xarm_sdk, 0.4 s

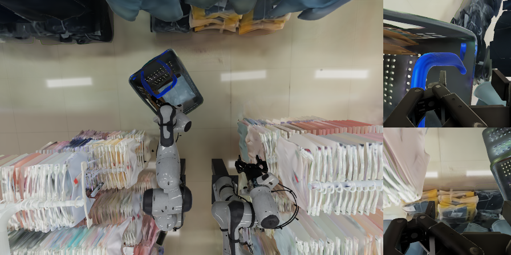R 350 -252 995, 47 2 -88, -1 100 2, 87. L 648 294 722, 46 68 -58, 40 42 81, 62. Camera 624 6 1901, -14 4 -99, 0 -100 -4
right.set_servo_cartesian([349.6, -252.2, 994.6, 178.6, 28.0, -179.9])
right.set_gripper_position(844)
left.set_servo_cartesian([648.3, 294.0, 722.2, 125.3, -4.7, 142.7])
left.set_gripper_position(596)

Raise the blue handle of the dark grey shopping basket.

right.set_gripper_position(850)
left.set_servo_cartesian([664.1, 264.4, 692.9, 132.5, -2.0, 134.4])
left.set_gripper_position(601)
